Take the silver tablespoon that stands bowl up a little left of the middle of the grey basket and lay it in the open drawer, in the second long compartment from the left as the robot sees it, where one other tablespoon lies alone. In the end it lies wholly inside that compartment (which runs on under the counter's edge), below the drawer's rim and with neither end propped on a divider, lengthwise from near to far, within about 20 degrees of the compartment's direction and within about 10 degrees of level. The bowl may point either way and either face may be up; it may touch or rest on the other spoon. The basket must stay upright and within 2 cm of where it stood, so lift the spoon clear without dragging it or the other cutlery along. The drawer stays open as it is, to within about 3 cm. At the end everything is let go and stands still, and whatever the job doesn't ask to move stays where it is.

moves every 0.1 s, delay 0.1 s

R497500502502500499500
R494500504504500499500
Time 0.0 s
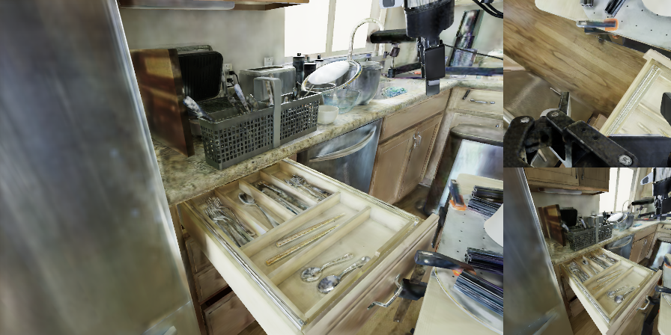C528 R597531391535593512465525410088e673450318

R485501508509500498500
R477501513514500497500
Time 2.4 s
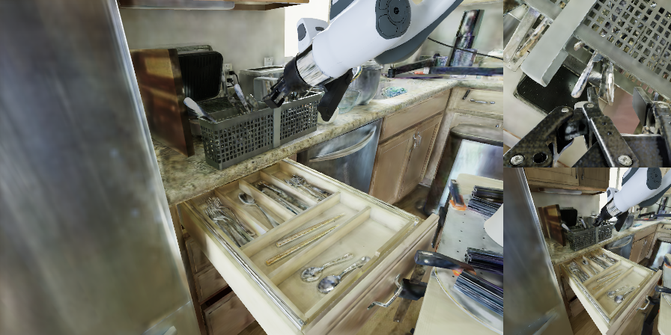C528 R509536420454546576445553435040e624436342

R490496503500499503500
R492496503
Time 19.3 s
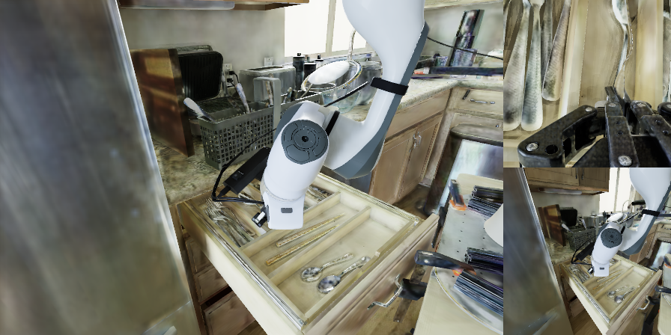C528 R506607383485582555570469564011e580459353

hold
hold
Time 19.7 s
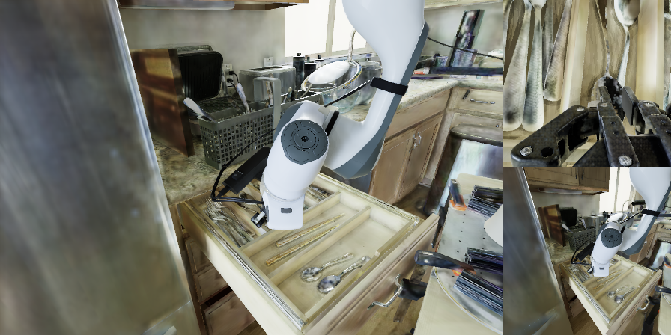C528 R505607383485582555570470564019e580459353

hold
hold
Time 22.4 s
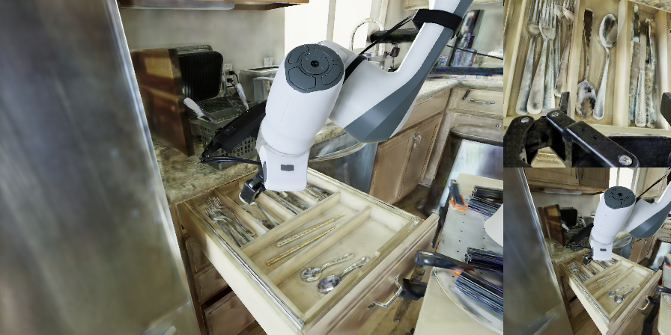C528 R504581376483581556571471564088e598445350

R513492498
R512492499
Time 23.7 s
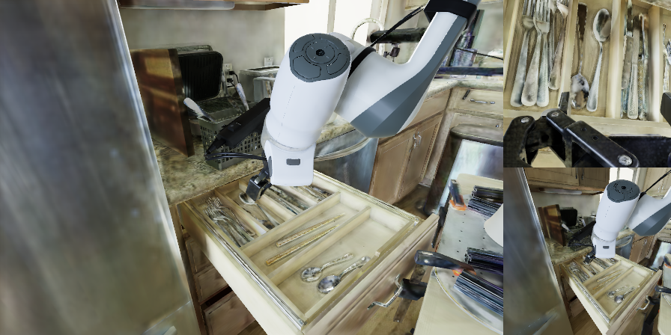C528 R507578375485582555571470564088e601444350

hold
hold
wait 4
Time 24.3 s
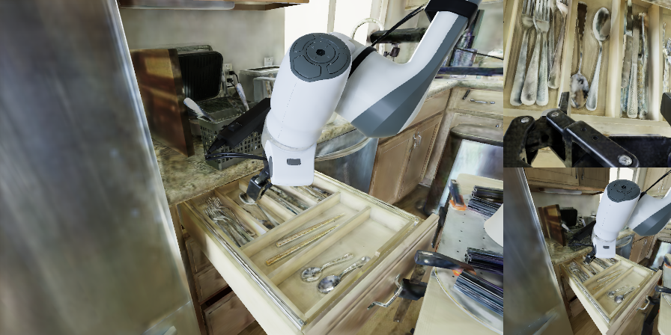C528 R507578375485582555571469564088e601444350

hold
hold
hold
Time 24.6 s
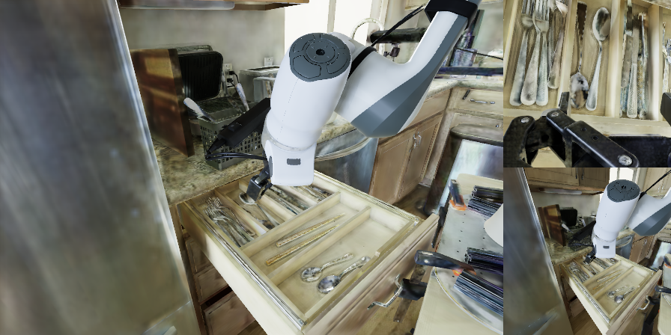C528 R507578375485582555571469564088e601444350

hold
hold
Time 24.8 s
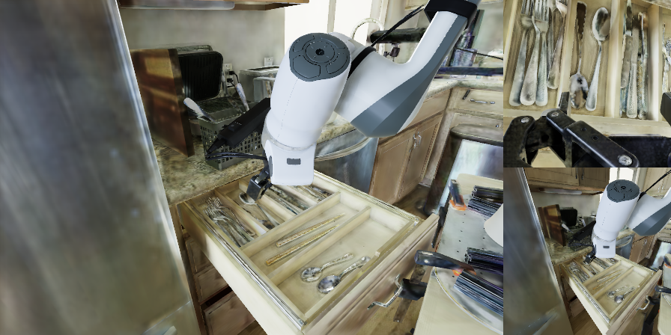C528 R507578375486582555571469564088e601444350

hold
hold
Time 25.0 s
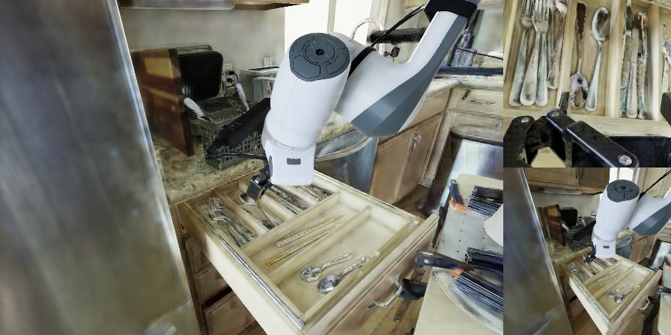C528 R507578375486582555571469564088e601444350

hold
hold
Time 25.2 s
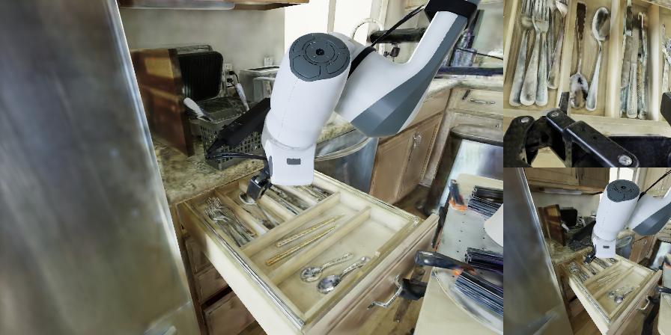C528 R507578375486582555571469564088e601444350

hold
hold
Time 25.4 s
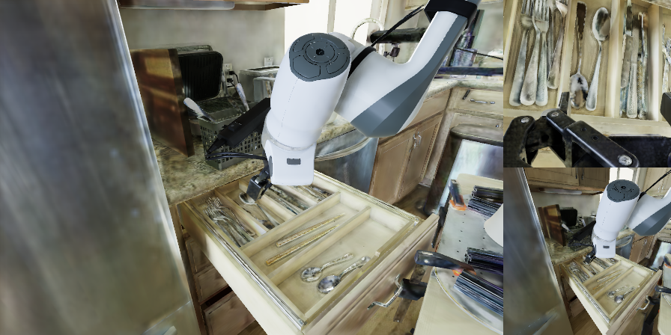C528 R507578375486582555571469564088e601444350

hold
hold
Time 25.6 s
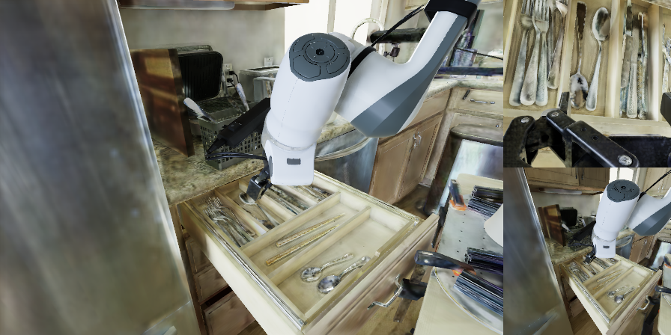C528 R507578375486582555571469564088e601444350

hold
hold
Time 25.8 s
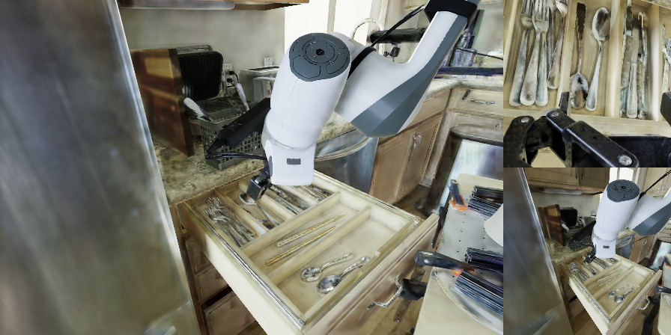C528 R507578375486582555571469564088e601444350

done
